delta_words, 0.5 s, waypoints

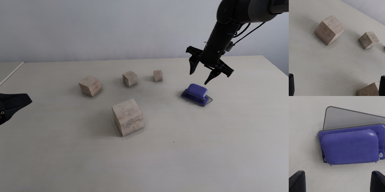R 199 323 429, -10 99 12, 69 16 -71, 58. L -289 226 199, 16 46 87, 88 -47 9, 80. Camera 439, -1 70 71, 100 2 0

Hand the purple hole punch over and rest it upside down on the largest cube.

R right 6 down 76 away 7 tipnear 7 ccw 10 tipright 6 open 34 L close 1
